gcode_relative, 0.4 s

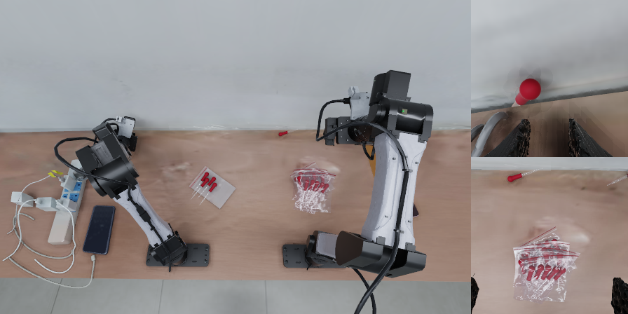R 274 -259 301, 46 2 -89, 1 -100 -2, 94. L 465 487 21, 80 19 -56, -3 -93 -36, 30. Camera -105 28 859, 48 1 -88, 1 -100 -1

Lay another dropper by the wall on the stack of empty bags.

T2 G91 G1 X0.8 Y-0.6 Z0.7 A0.2 B0.3 C-0.3 S30.3
